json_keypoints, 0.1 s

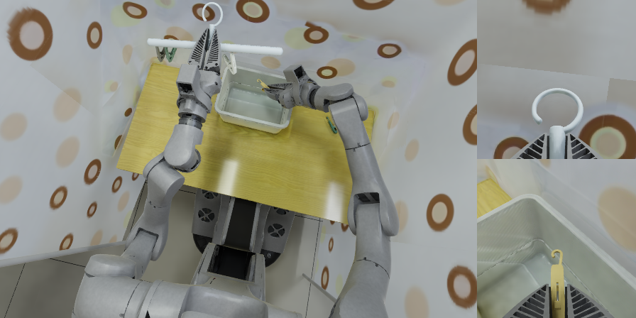R 673 1 169, 37 59 -72, 77 -62 -12, 13. L 635 180 467, 100 3 1, 3 -99 11, 14. Camera 177 7 1087, 22 5 -97, 21 -98 0
{"right": {"points": [629.2, -70.1, 254.8, 660.4, 11.3, 170.8, 685.6, -9.0, 166.8]}, "left": {"points": [515.1, 177.1, 466.0, 635.5, 163.4, 468.8, 634.6, 197.4, 464.9]}}

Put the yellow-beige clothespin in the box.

{"right": {"points": [630.3, -67.0, 253.3, 662.0, 13.9, 169.2, 685.1, -4.4, 165.5]}, "left": {"points": [515.0, 177.1, 466.3, 635.3, 170.4, 468.2, 634.7, 190.3, 465.9]}}
